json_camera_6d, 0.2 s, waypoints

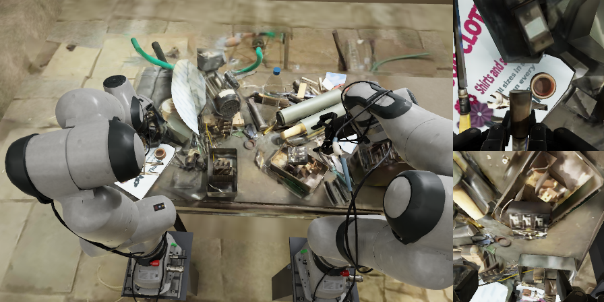R 326 -43 1053, -56 30 77, -6 91 -41, 89. L -337 -35 1150, 1 51 86, 99 -13 7, 23. Camera 1115, -1 -51 -86
{"right": {"position": [0.326, -0.043, 1.053], "rotation": [0.824, 0.275, 0.495, -0.061, 0.912, -0.405], "gripper": 0.089}, "left": {"position": [-0.337, -0.035, 1.150], "rotation": [-0.150, -0.853, 0.501, 0.989, -0.134, 0.068], "gripper": 0.023}}

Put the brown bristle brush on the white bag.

{"right": {"position": [0.326, -0.042, 1.053], "rotation": [0.824, 0.276, 0.495, -0.062, 0.912, -0.406], "gripper": 0.089}, "left": {"position": [-0.377, -0.021, 1.167], "rotation": [-0.131, -0.860, 0.494, 0.991, -0.119, 0.056], "gripper": 0.000}}
